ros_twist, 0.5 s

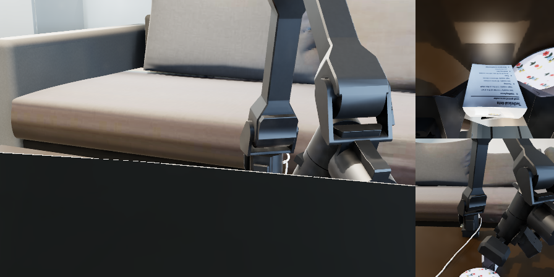R 198 77 25, -18 -41 -89, 93 -38 -2, 56. Camera 862 225 351, -90 -35 -27, -36 93 0

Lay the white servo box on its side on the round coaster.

twist: {linear: {x: 0.023, y: -0.011, z: 0.000}, angular: {x: 0.00, y: 0.00, z: 0.00}}
gripper: {position: 0.053}
